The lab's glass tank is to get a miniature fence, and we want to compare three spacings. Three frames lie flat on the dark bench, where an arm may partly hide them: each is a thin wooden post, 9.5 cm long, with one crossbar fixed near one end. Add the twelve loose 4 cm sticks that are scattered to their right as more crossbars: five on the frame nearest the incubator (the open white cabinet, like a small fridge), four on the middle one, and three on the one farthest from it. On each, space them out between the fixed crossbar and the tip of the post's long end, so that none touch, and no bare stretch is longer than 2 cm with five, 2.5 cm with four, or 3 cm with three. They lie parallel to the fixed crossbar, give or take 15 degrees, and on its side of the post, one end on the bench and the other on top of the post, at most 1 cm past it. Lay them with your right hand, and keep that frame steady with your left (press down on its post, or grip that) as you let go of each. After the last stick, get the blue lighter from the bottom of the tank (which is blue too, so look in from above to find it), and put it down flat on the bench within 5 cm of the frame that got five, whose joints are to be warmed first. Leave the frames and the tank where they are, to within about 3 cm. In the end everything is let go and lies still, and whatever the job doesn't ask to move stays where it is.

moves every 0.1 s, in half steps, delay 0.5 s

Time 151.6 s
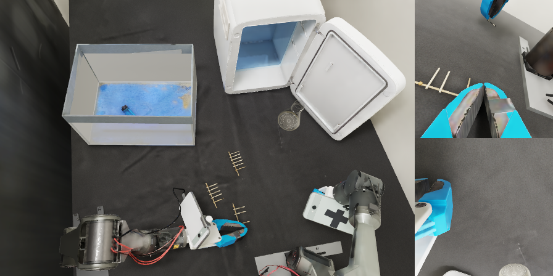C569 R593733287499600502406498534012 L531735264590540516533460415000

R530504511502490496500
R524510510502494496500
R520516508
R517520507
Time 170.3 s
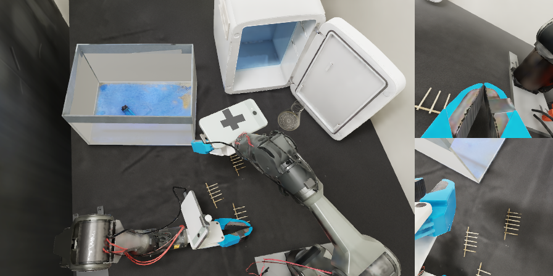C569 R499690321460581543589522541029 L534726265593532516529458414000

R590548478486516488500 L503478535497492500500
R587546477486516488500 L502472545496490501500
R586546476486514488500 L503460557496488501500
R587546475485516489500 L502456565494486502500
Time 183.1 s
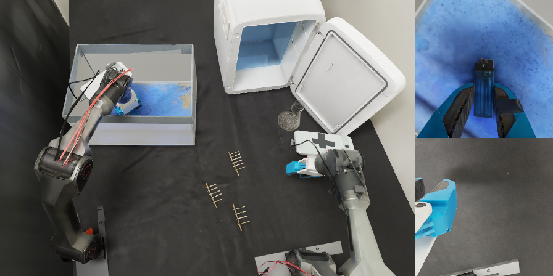C569 R571721307505597522599499483029 L434731372486596524580497560024

L567352470527508479490
L562348453524506475490
L556358433523506477490
L552366424520504476490
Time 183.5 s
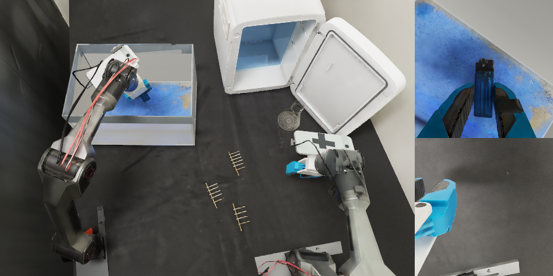C569 R571721307505597522599499483029 L445718381494593537583484554024

L551370420518506477490
L552370421518506480490
L555374419518508480490
L556380413516510481490
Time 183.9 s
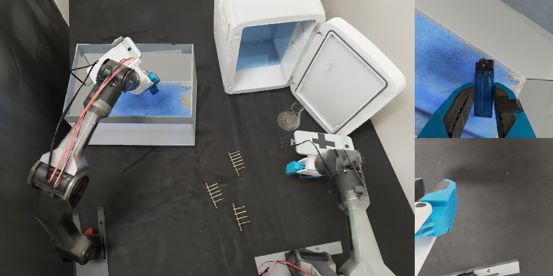C569 R571721307505597522599499483029 L456699376506588547583469547024

L555400415510510483490
L552418421507510485490
L547430428505510487490
L552438431505510487490
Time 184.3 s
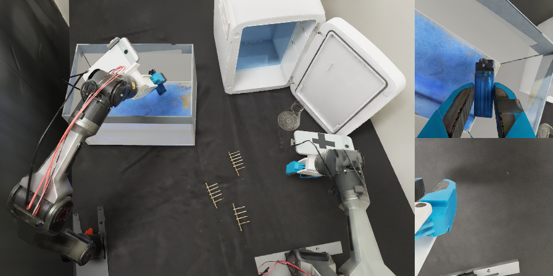C569 R571721307505597522599499483029 L467680365519581556581455538024

L557440432505510487490
L559446434505510487490
L559458434502510489490
L557466435500510490490
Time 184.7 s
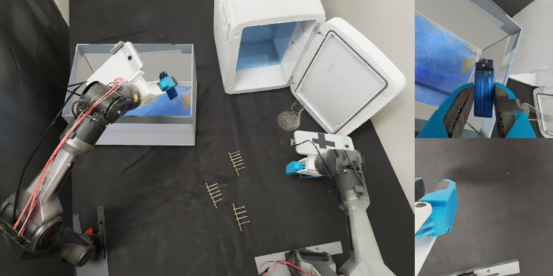C569 R571721307505597522599499483029 L477672355527578556581450532024

L555472439501510492490
L553486443499510496490
L552500446498510497490
L547510452497508500490
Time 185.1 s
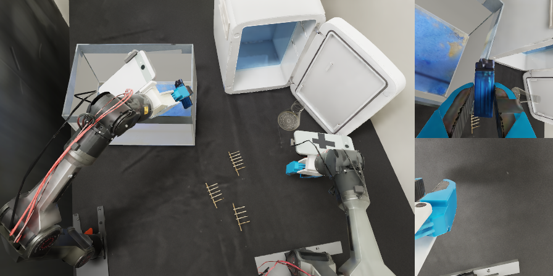C569 R571721307505597522599499483029 L487670347533578554580447527024

L542524455496506501490
L536538457493504505490
L530544459493504507490
L522550462493502510490
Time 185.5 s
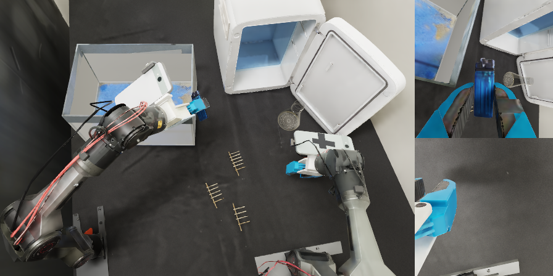C569 R571721307505597522599499483029 L499672337539578548581446521024

L517554466494502512490
L512554469495500513490
L510556469495500513490
L507558468496500515490
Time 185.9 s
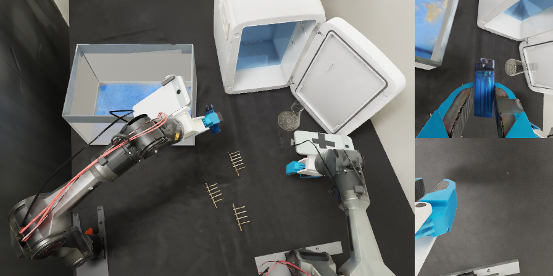C569 R571721307505597522599499483029 L506680331538582543584450521024

L505556469496498515490
L504556468498498514490
L504558468499498516490
L502554469499498516490
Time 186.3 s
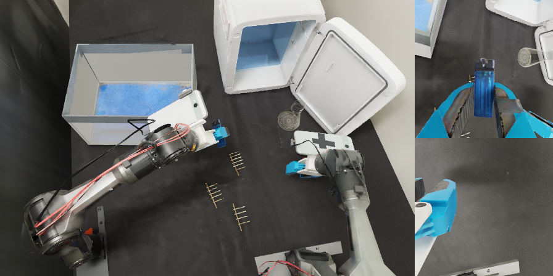C569 R571721307505597522599499483029 L510692326532587538588458521024

L501556474500498517490
L499560478500496517490
L496558483500496517490
L490556497499496516490
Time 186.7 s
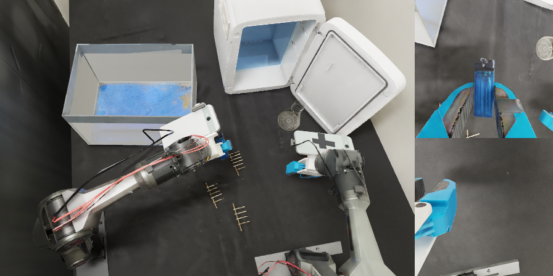C569 R571721307505597522599499483029 L512705321523591535592468522024

L486546508499496513490
L486534515499498508490
L490520517499498506490
L490510517
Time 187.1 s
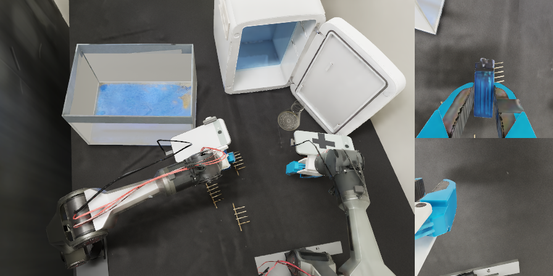C569 R571721307505597522599499483029 L514720316513594533595479523024

L490502517501498502490
L494494516501498502490
L492492516
L493490515
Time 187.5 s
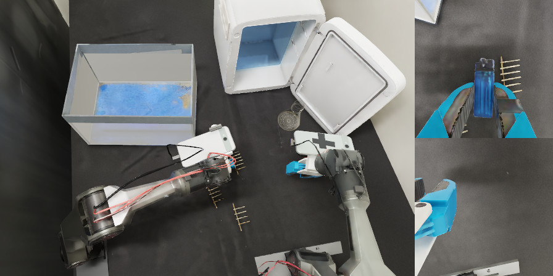C569 R571721307505597522599499483029 L512730317506595530596486524024

L493486515500500500490
L496484515
L496482512
L499478508
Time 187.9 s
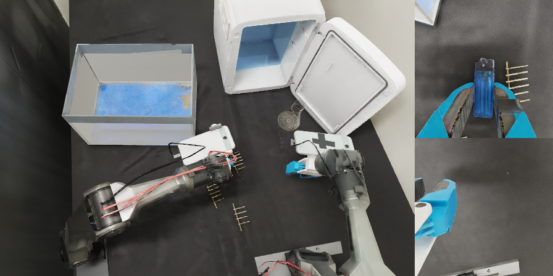C569 R571721307505597522599499483029 L512734319504595529596488525024

L502474506
L500474503
L500474503
L498472504
